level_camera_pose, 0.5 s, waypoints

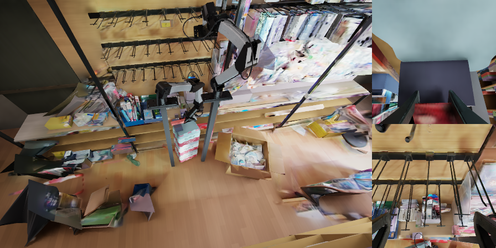R 112 428 1052, -14 55 82, 98 -2 18, 98. L -14 1144 896, -59 79 -19, 31 0 -95, 34. Camera 1234, 0 80 60, 100 0 0
R528607513486555582598498518098 L496786474441579481531500405034

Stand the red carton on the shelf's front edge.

R528607513486555582598499518098 L502773480444582487530505405030
